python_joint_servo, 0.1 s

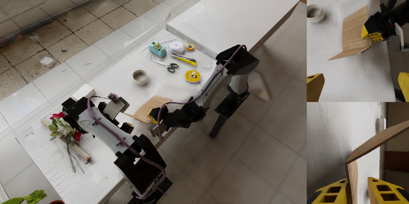R joints 76 110 49 20 48 -50, 220 68 65, 84 32 -44, 46 3 89, 22. L joints 2 85 74 -82 45 94, 243 203 202, -1 -70 -71, -100 1 1, 94. Camera -111 393 915, 37 -39 -84, -72 -69 0
right.servo_j([1.332, 1.914, 0.855, 0.342, 0.832, -0.866])
right.gripper.move(0.022)
left.servo_j([0.036, 1.491, 1.286, -1.424, 0.781, 1.633])
left.gripper.move(0.094)

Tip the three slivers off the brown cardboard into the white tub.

right.servo_j([1.359, 1.973, 0.807, 0.400, 0.892, -0.843])
right.gripper.move(0.024)
